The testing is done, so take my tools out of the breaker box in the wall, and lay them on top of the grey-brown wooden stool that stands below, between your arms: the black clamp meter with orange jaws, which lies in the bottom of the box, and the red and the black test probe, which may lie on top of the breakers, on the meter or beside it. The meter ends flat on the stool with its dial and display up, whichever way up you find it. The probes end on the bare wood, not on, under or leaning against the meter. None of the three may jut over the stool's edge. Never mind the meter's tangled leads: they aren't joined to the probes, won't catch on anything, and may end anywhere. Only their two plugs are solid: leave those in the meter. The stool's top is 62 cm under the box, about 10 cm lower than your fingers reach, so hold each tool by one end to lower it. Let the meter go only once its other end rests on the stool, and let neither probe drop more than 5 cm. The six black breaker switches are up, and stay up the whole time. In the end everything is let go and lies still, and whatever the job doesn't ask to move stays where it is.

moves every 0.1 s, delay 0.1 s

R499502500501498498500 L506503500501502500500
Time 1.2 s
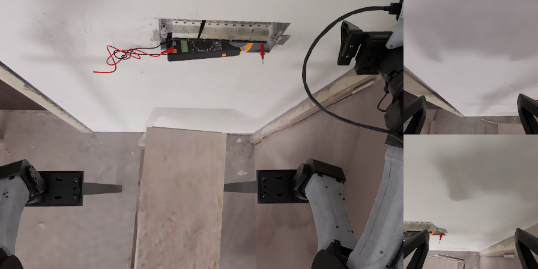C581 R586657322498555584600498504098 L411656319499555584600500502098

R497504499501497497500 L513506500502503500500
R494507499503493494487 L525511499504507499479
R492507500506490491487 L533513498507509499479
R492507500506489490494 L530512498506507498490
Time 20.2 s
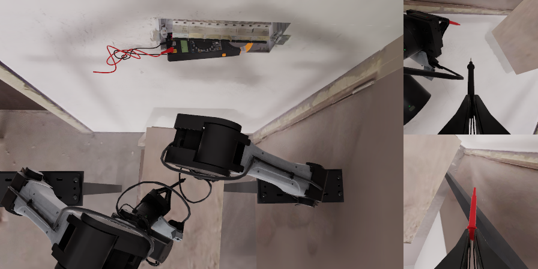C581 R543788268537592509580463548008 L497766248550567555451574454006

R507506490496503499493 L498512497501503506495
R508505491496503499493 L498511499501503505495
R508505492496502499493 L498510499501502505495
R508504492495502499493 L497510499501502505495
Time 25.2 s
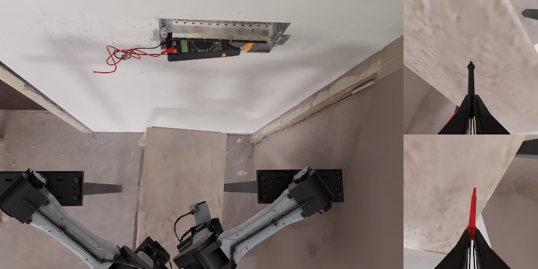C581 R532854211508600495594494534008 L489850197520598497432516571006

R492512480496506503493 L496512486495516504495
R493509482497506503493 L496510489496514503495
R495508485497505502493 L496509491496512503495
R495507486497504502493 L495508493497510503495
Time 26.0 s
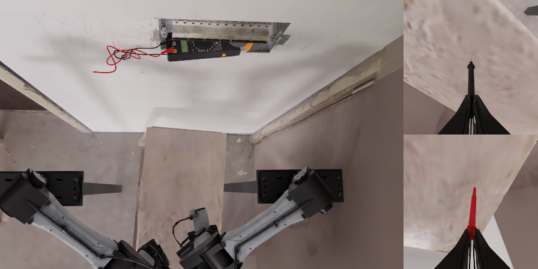C581 R529859205503599490596499526008 L489856192517598489447519583006

R495504489498502501493 L496505496497506502495
R497502492 L496503498498504502495
R498501493 L496502499498503502495
R498501494 L497502499498502502495
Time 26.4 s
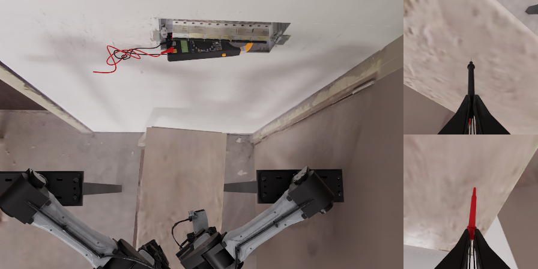C581 R528860204502599489597500525008 L489856191516598488449519584006

R498501494 L497502499498502502495
R498501493 L497502499
R499500495 L498501500
R500500497
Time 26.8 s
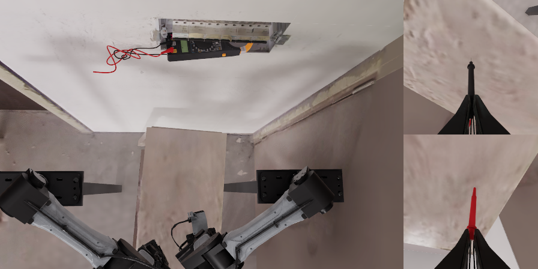C581 R527860203501599488597502525008 L488857191515598486451519585006

hold
hold
hold
hold
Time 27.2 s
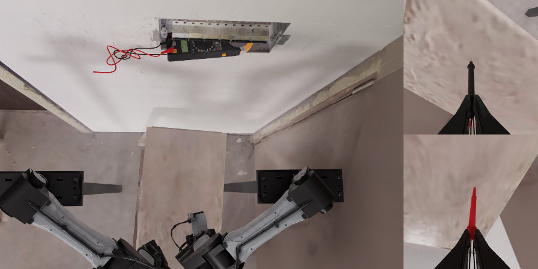C581 R527860202501599488597502525008 L488857190514598486451520585006

hold
R501501501500500500532 L500500501500499500534
R501500501500500500532 L500500501500499500534
R500500501500500500520 L500500501501499500521
hold
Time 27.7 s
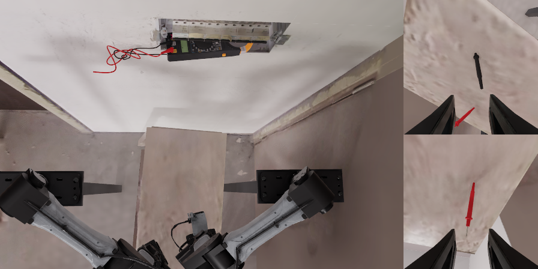C581 R527860202501599488597502525038 L488857190514598486451520585038

hold
hold
hold
hold
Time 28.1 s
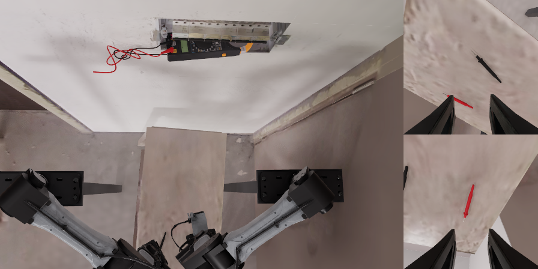C581 R527860202501599488597502525038 L488857191514598486451519585039

hold
R499495506 L502497502501497498500
R497491512500499499500 L503494505502495497500
R493481520500498497508 L503487511505491495500
R481470520499497498508 L508479512506488492500
R472467509497496501505 L517475504504488491500
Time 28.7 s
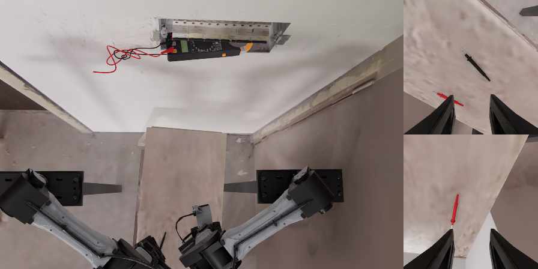C581 R533857212509599492597493524046 L484857198515599494445514582039

R467460508495494502507 L527466500503486487500
R468453516495493501507 L529459503504483484500
R469446523495493500509 L527454511506481483500
R469444524494492501506 L526453516507479483500
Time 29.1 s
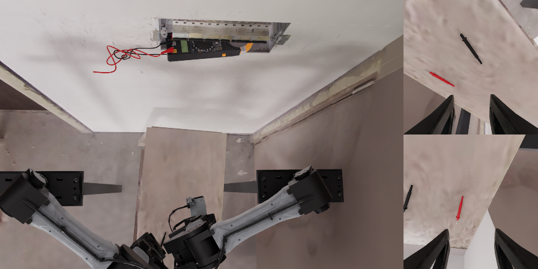C581 R526844219511599489596492526056 L488848202527596502435516574039

R469442523493491502509 L526451521506479482500
R471441524493490502507 L528449523505478481500
R473440525493490503510 L529447526505478481500
R473440525492490504507 L529446528505477480500
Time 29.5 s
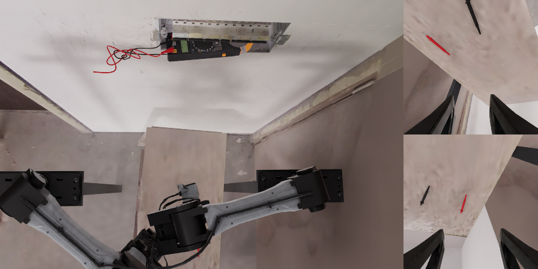C581 R520824230513598484595493531069 L492834211540590517423523560039

R474439526492490506509 L530444531505477480505
R475438526492490507506 L529443533505477479505
R478438527492489507509 L528442535504477479500
R479439528493489508507 L527442537504477479500
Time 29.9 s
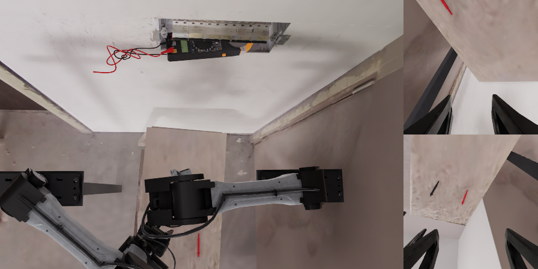C581 R516805239513597477593496537081 L497820222549581532417533544043

R479439528493490510510 L524442539504477479500
R482439528493490511507 L523441539505478479500
R485439528493490511509 L521441541505478479500
R486440529494490512506 L521440542505478479500
